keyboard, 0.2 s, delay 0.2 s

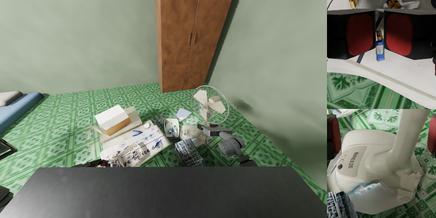R 421 799 559, 2 68 73, 100 -2 -2, 106. L -496 913 233, 38 75 54, 79 4 -62, 2. Base. Camera 952, -1 70 71, 100 1 0

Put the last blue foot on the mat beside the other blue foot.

L> f4 x2
